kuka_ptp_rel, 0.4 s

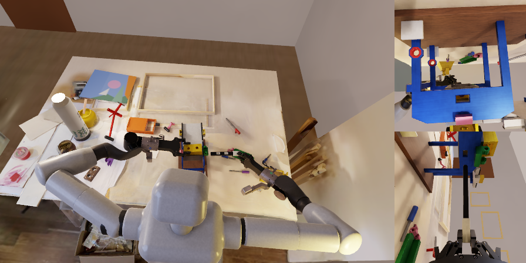R joints 21 93 -59 -110 -30 -23 -41, 397 -235 121, 64 77 -1, 1 0 100, 12. L joints -113 62 127 -112 96 7 35, 378 22 186, 11 -96 -27, 99 10 2, 42. Camera -195 -36 1152, 57 1 -82, 6 -100 3

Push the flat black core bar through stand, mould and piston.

R: GRIP(0.0)
L: PTP_REL {A1 -0.75, A2 -0.65, A3 0.13, A4 0.02, A5 0.36, A6 -2.11, A7 -0.19}
L: GRIP(29.9)
